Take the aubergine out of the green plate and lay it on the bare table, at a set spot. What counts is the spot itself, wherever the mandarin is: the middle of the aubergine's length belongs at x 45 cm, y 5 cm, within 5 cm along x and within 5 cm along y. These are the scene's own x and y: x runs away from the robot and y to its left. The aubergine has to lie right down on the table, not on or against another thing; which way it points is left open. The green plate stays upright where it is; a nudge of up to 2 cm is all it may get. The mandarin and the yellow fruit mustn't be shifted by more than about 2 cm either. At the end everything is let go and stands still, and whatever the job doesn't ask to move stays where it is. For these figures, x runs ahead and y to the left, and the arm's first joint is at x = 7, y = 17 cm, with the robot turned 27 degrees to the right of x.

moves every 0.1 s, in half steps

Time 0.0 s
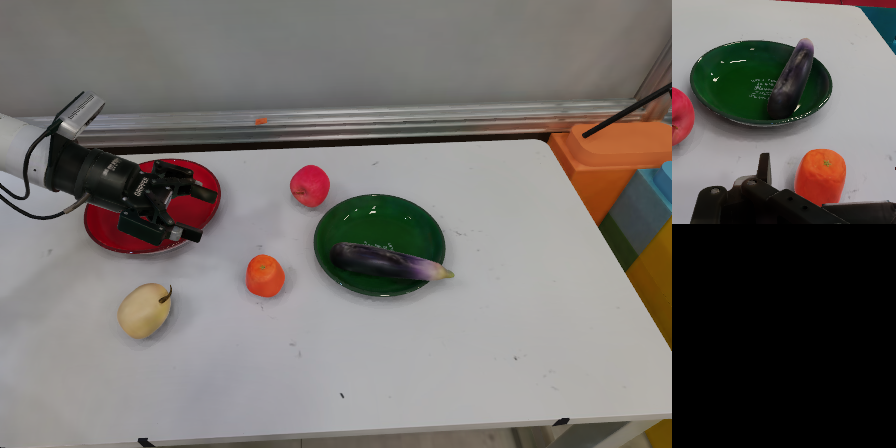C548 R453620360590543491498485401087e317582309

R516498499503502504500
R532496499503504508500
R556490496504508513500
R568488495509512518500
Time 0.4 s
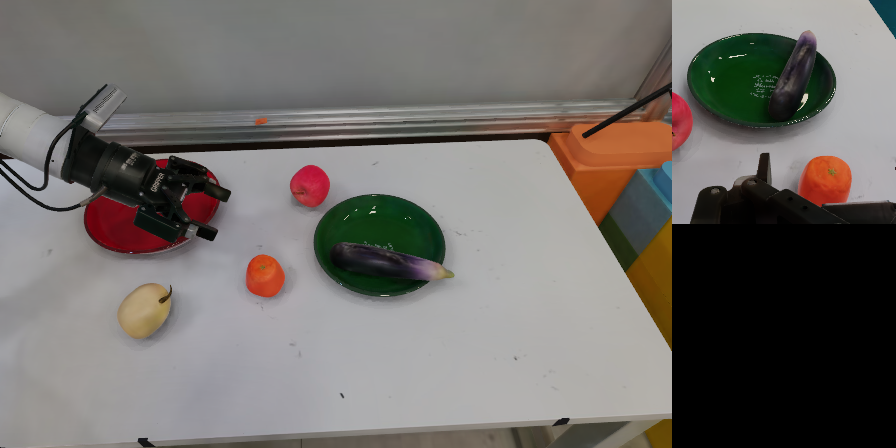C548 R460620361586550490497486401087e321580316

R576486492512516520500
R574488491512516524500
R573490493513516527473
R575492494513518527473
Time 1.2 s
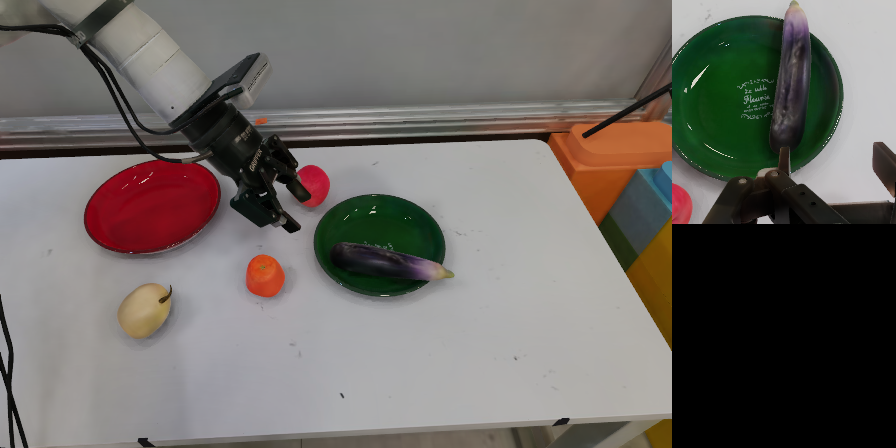C548 R487618360557581486480497402060e362558345

R573502493513518532500
R577504491512518529500
R577510491511516526500
R573516491509514525500
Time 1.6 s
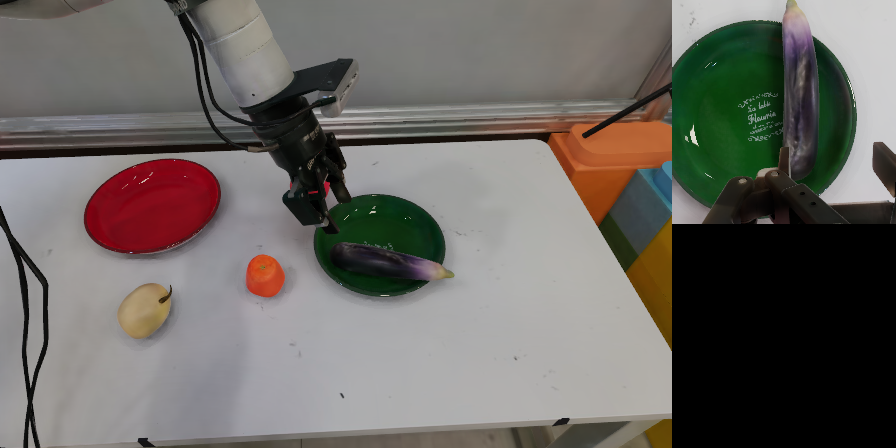C548 R501620360538592487470500405060e389547350

R563522492509512523500
R554526492507510517500
R540524492505506512500
R522514496502504505500
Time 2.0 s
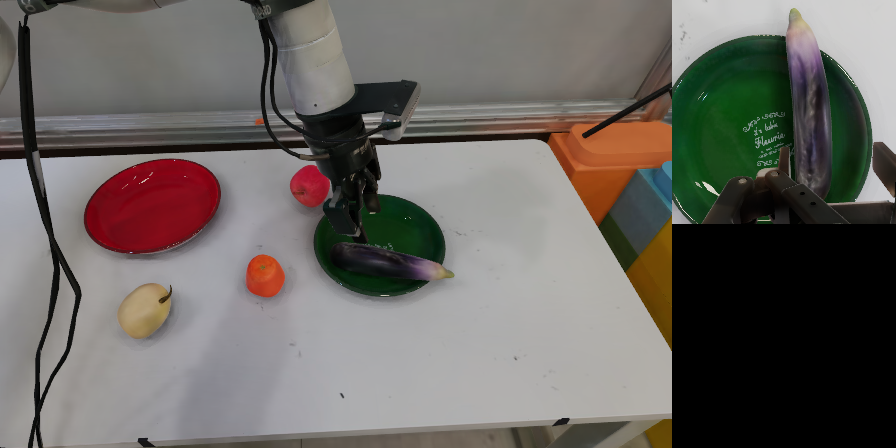C548 R510624359528595490464500407060e408543350

R513514496501502503500
R512518499
R513520498501502503500
R508518497
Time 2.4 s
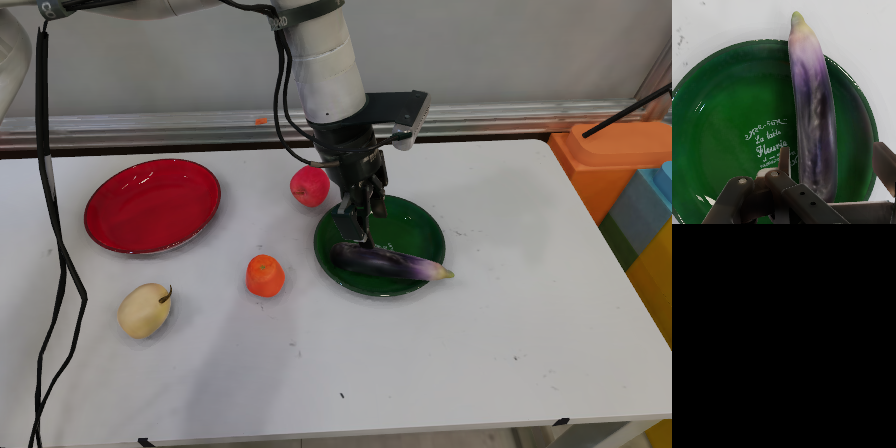C548 R512627359527596490464500407060e411544350

R508514497
R505514498
R504514497
R504514497
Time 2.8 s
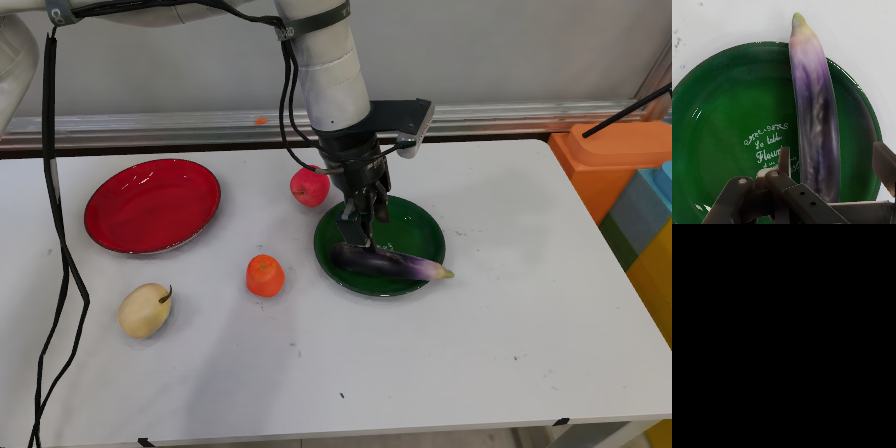C548 R513629358526596490463500407060e412545351

R504512497
R501508498
R501504498
hold
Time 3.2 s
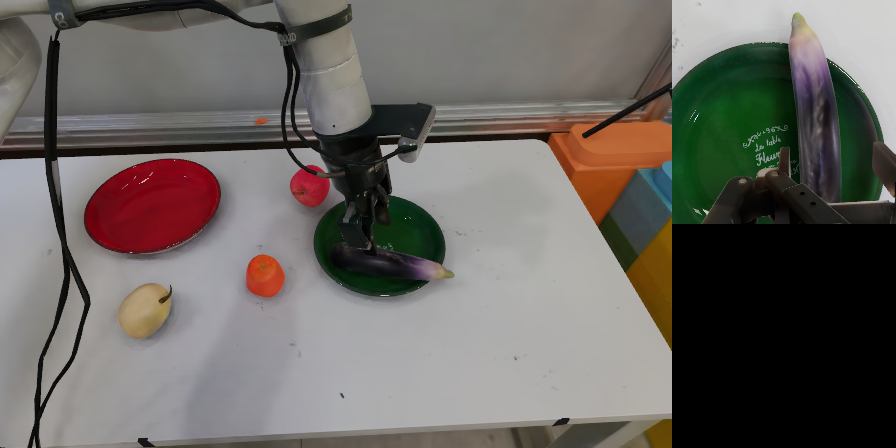C548 R514630358526596490463500407060e413546351

hold
R503528499502500505500
R504550497503498511500
R504540493503500508500
R506532492502500505500
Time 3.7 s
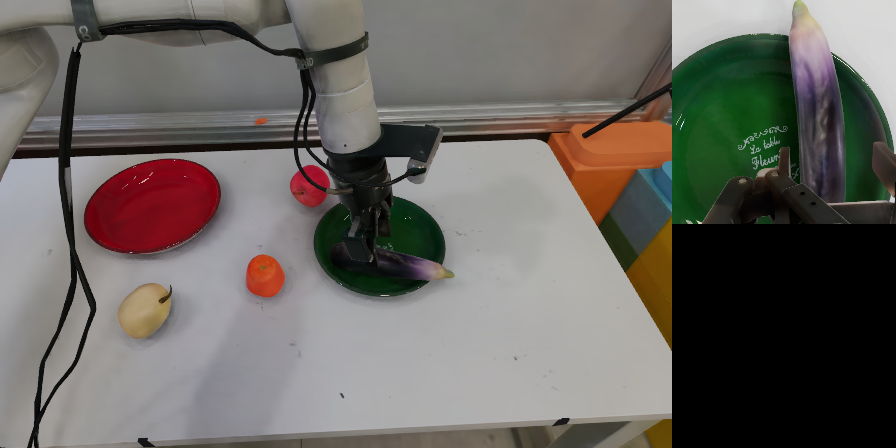C548 R514638358522597492465500406060e417547351

R505532498502500505500
R505534496501500507500
R505528496
R505522496502500505500
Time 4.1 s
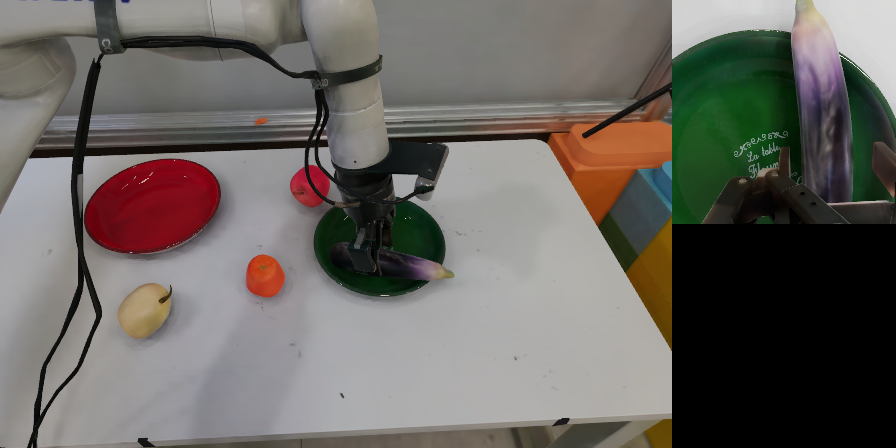C548 R515643357518598493465500406060e420548351

R504518497
R505514498
R503514499
R501514498
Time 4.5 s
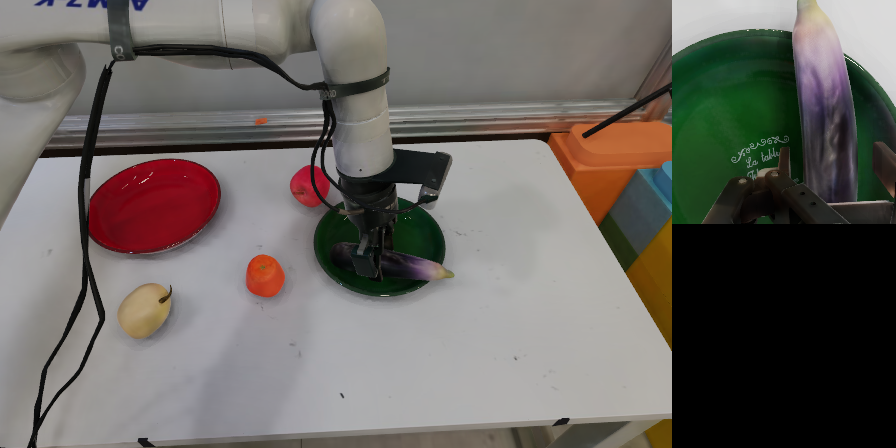C548 R516646357517598493465500406060e422549351

R501514498
R501510498
R501506498500500500460
R501502498500500500460
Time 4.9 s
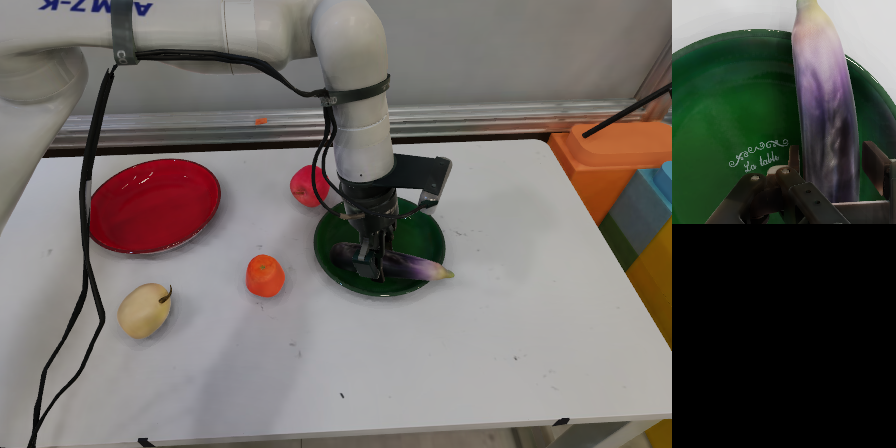C548 R516647357517598493465500406041e422550352

R500502500500500500460
R500502500500500500466
R500502500500500500467
R498502499500500500467
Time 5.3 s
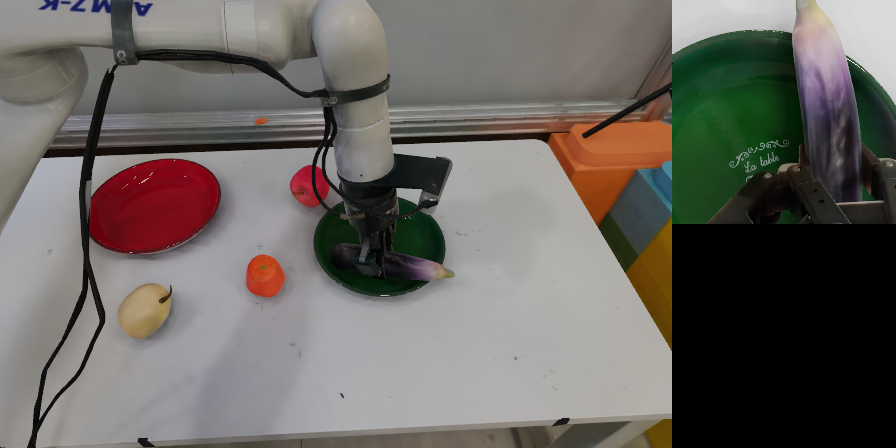C548 R516647357517598493465500406033e422550352

hold
hold
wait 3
R500484500
R500466500
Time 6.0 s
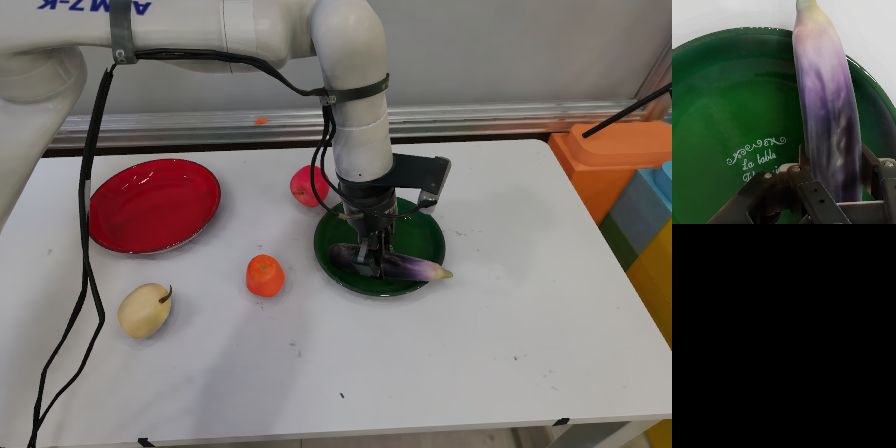C548 R515646357517598493465499406033e422549351

R500442500
R498430499
R490428497502498501490
R481432493503498504490
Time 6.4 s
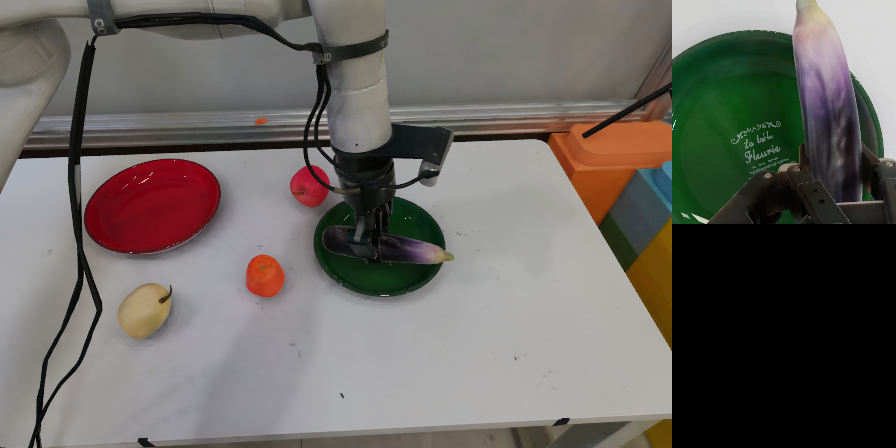C548 R513634356515599493466499406033e421543349

R467442485503498506490
R458452480504498505490
R449468478503498504490
R440478477502496505490
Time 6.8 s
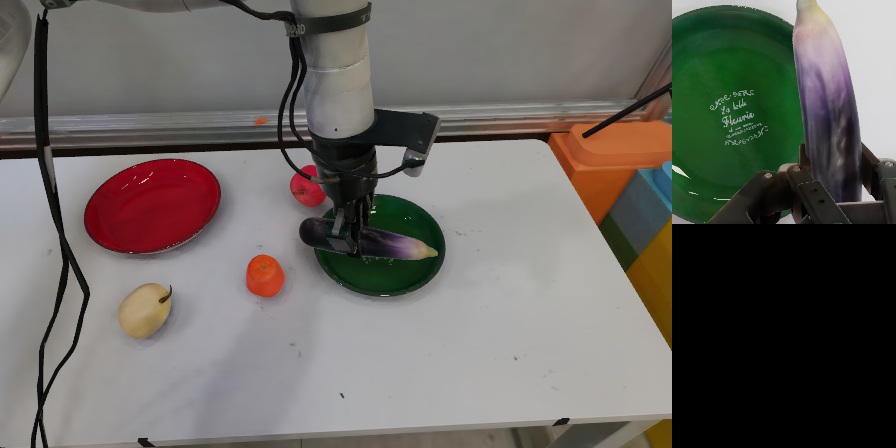C548 R504626351511599495468499405033e415536346

R435488477503496506490
R437494478503498506490
R438496477503498506490
R436498476503498506490
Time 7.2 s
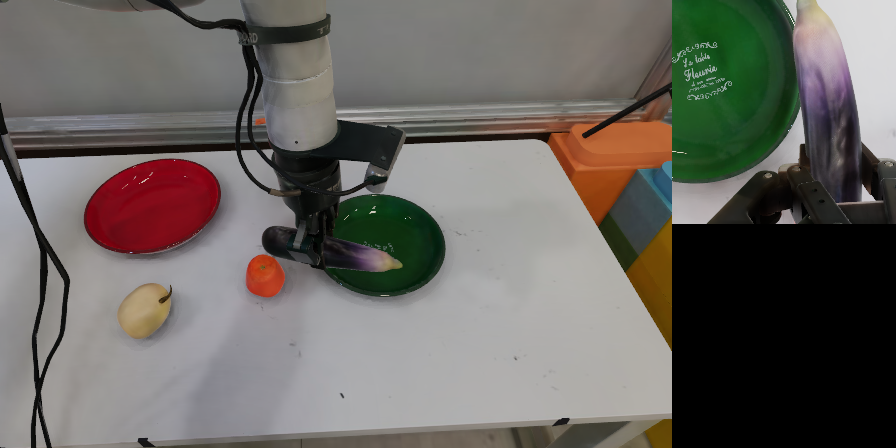C548 R490626346506600497470499405033e407532344

R436496476502498505490
R436496476502496505490
R438496477503496506490
R438498477504498505490
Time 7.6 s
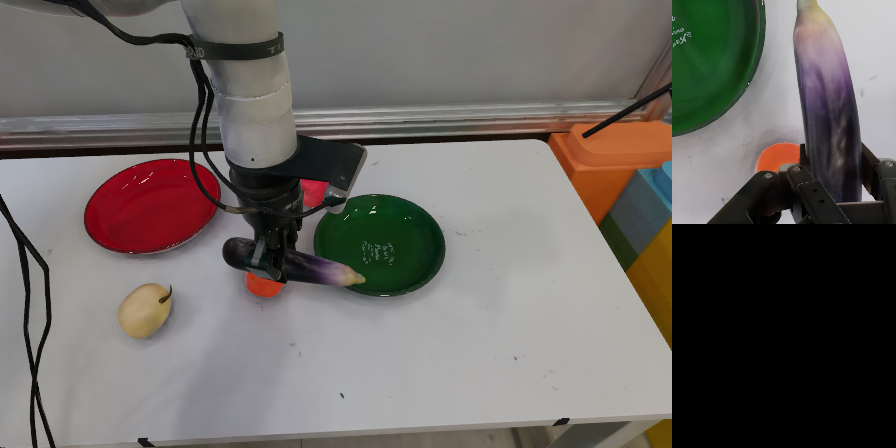C548 R476626340501600499472499404033e397530342

R438498477503498504490
R436498476
R462498487
R468500488
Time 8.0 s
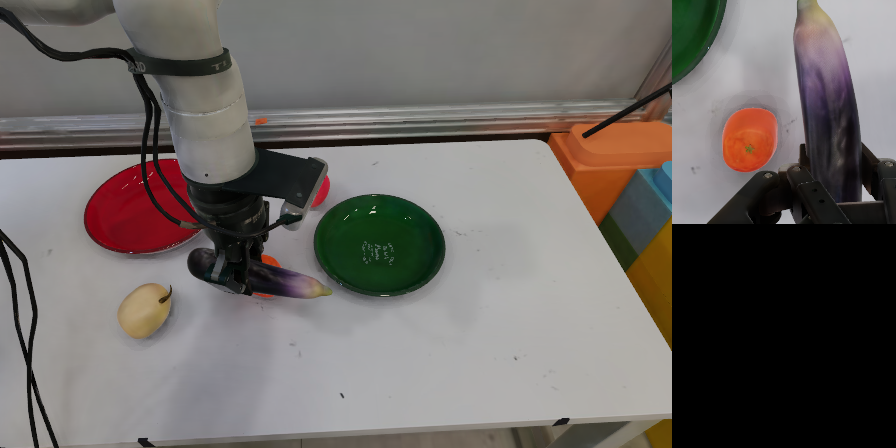C548 R467626336500600499473499404033e389529340

R464502486
R463500485502500501490
R479498493
R485500494
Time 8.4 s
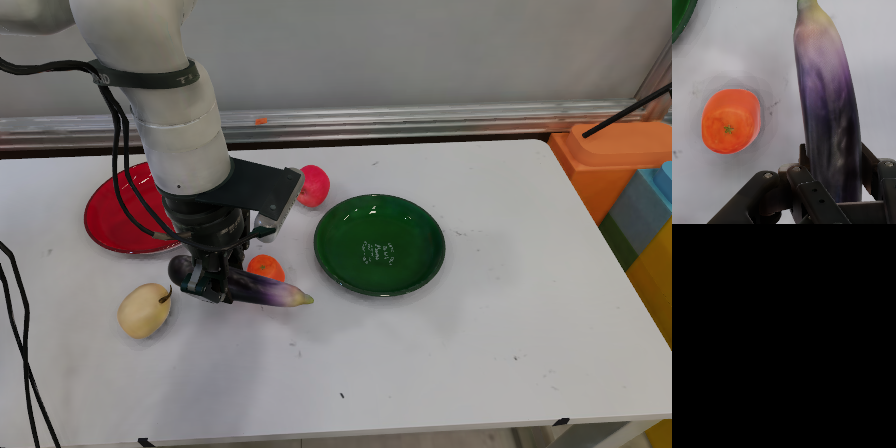C548 R461627334499600500473500404033e384529339

R483504493
R483504493
R487502495
R488500496
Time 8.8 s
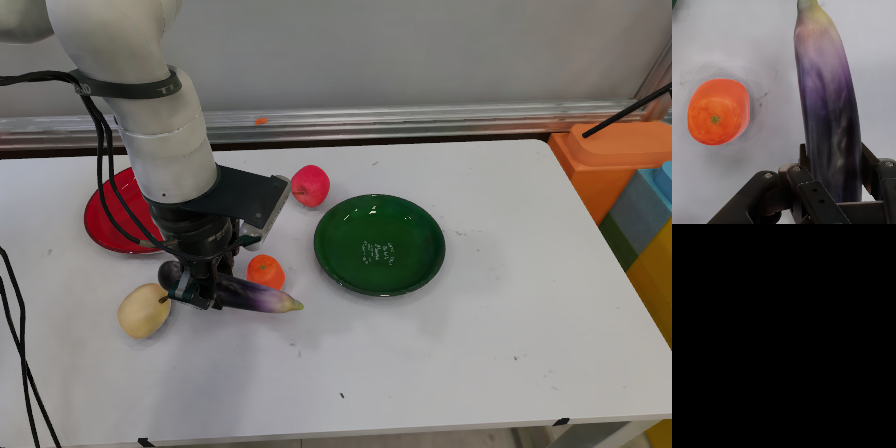C548 R457628332499600500473500404033e381529339

R492504498
R494506499
R494508499
R496506500
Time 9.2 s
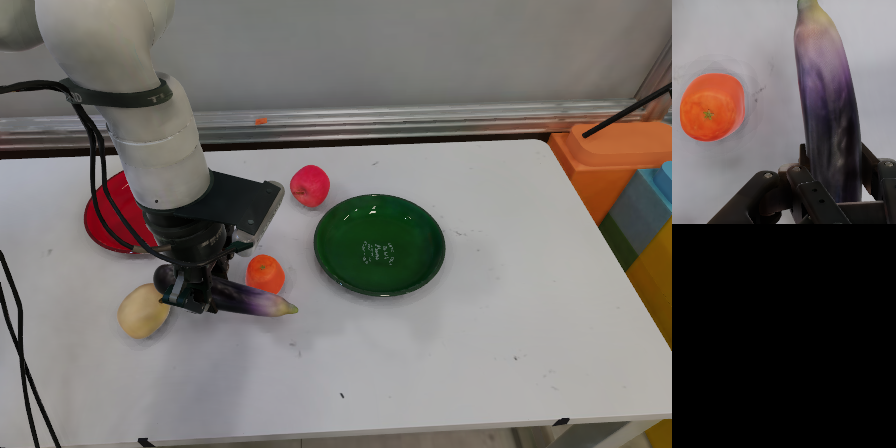C548 R456630332499600500473500404033e379530339

R498502499
hold
hold
hold
R504518502
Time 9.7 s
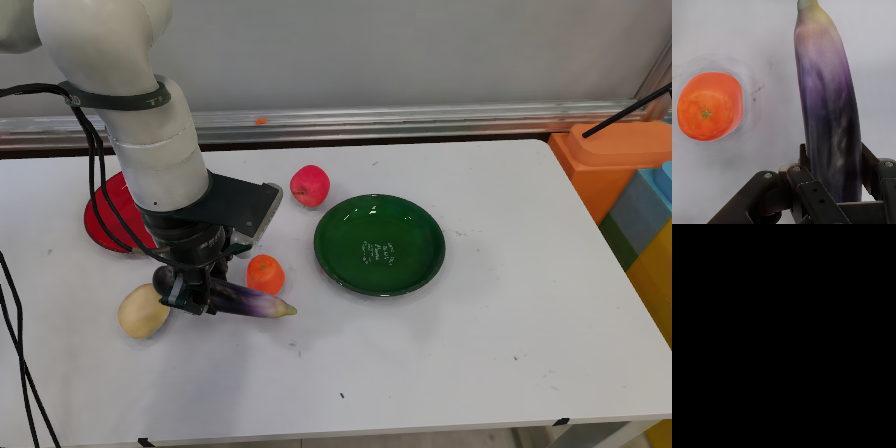C548 R456630332500600500473500404033e379531339

R504536502
R500554500
R499558497
R499546497
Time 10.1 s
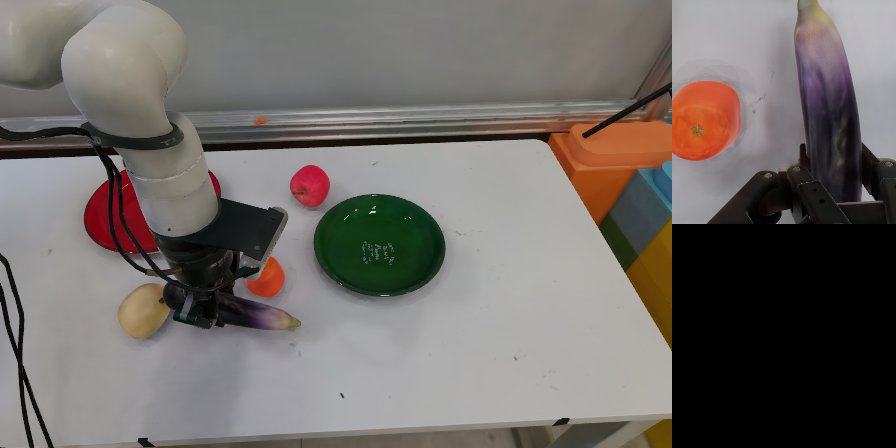C548 R456640332500600500473500404033e380534342

R499536497
R500532500
R498528499
R500522500
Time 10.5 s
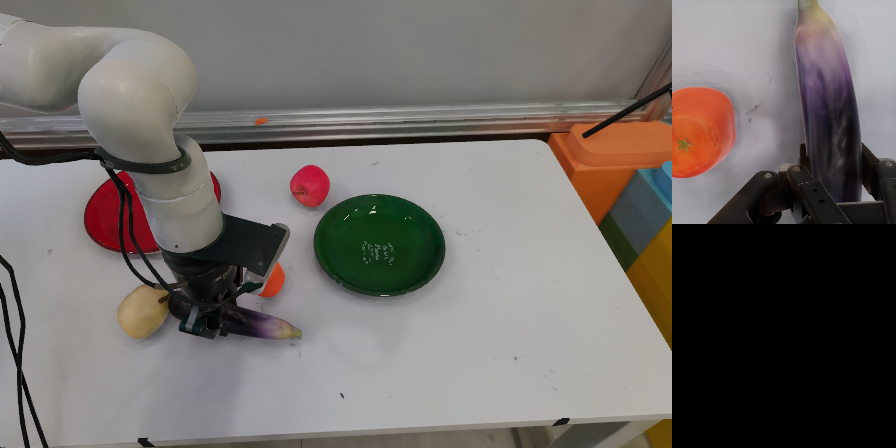C548 R456646332500600500473500404033e380537343

R500518500
R500516500
R500514500
R500512500
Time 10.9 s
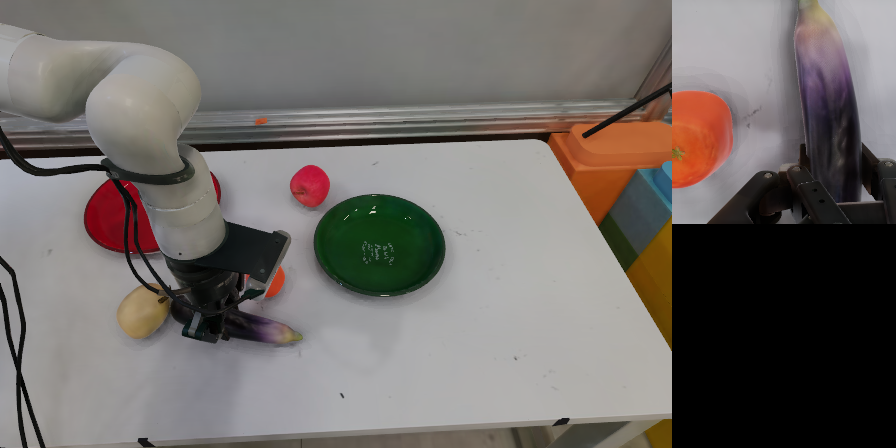C548 R456649332500600500473500404033e381539344

R501508498
R501508498
R500510500
R500506500
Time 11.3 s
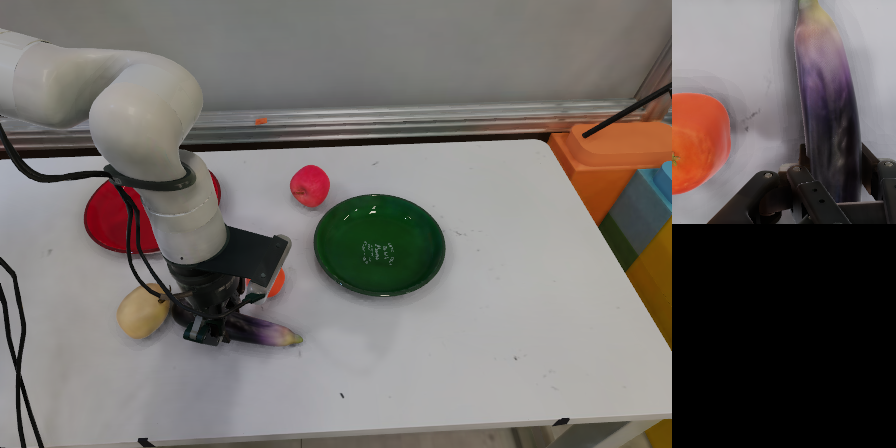C548 R456651332500600500473500404033e381539345

hold
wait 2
R500500500500498500538
R500500500500498500538
R500498500500500500532
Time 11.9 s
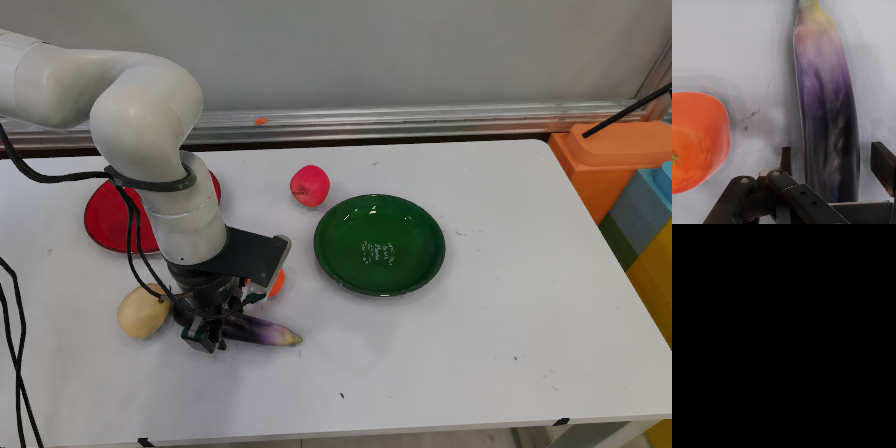C548 R456651332500600500474500403069e381539345

R500496500500500500512
R500494500
R502490501
R502476501
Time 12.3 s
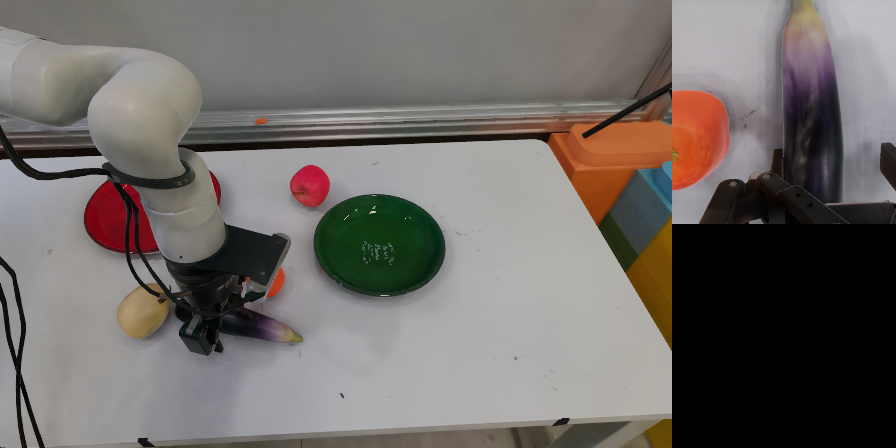C548 R456650332499600500474500403070e381538344

R502464501
R503444504
R503428504
R504414505
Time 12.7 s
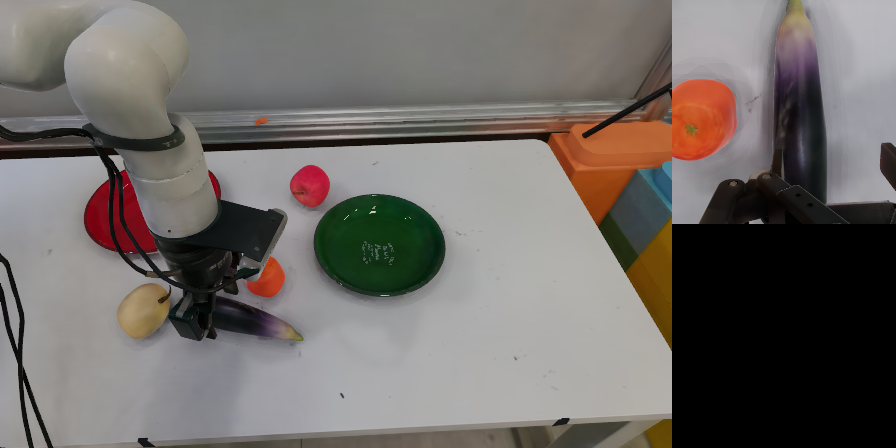C548 R455638332499600499474499403070e379534341

R503408504
R503416504501500498517
R504428502501500498517
R504452502500500500510
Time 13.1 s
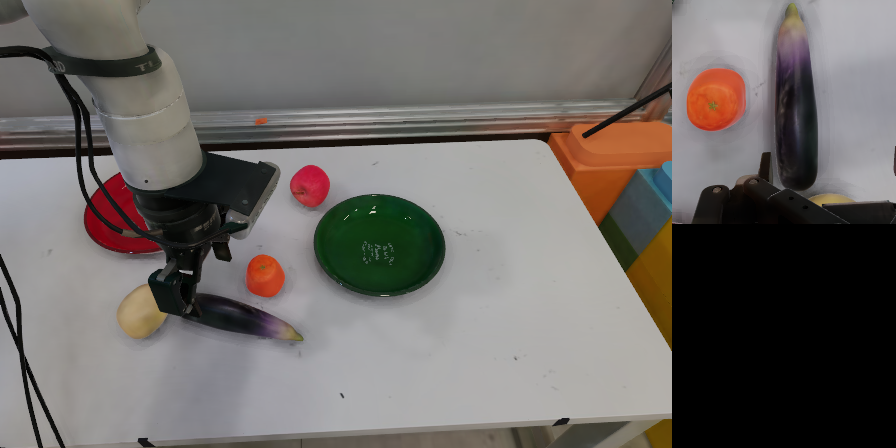C548 R456622332500600499474499403085e378528337

R504470502
R502486501
R502494501
hold
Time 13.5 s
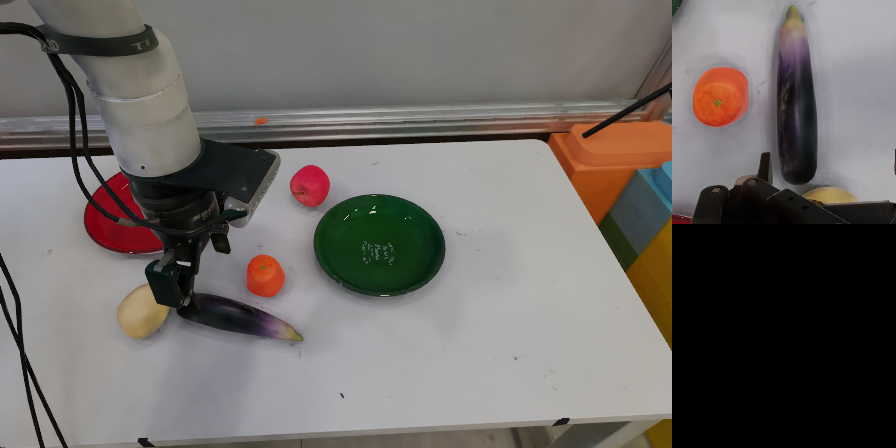C548 R456620332499600499474499403086e379526336

hold
hold
hold
hold
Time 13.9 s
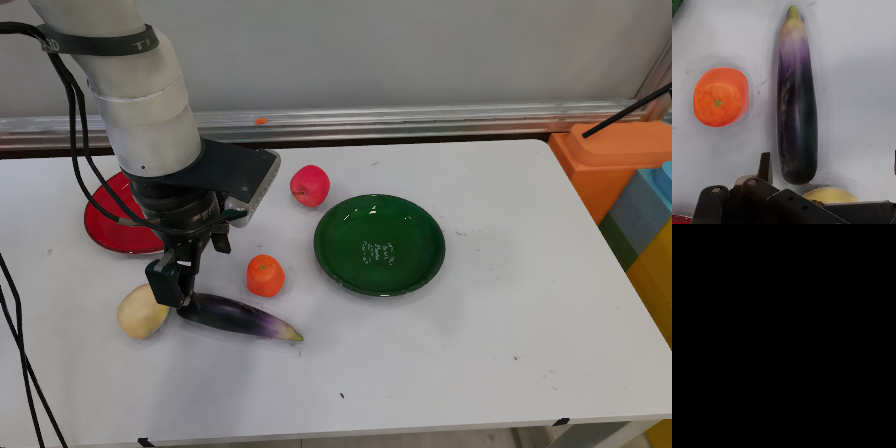C548 R456619332499600499474499404086e379526336

hold
hold
hold
hold
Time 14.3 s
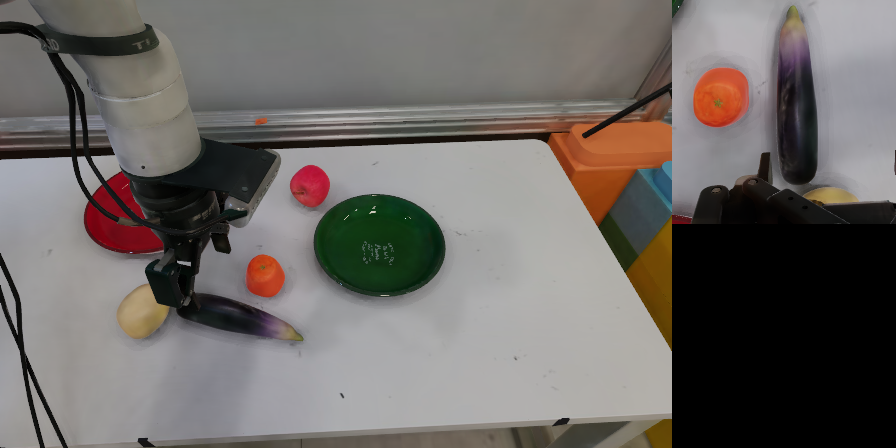C548 R456619332499600499474499404086e379526336

hold
hold
hold
hold
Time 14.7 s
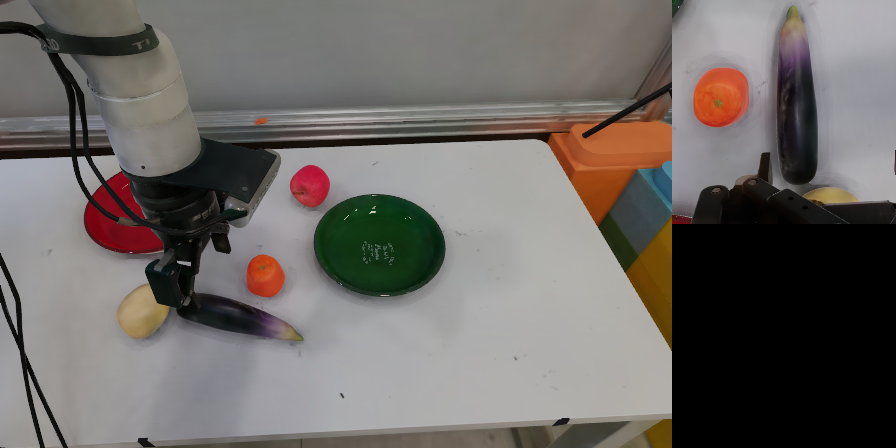C548 R456619332499600499474499404086e379526336

done
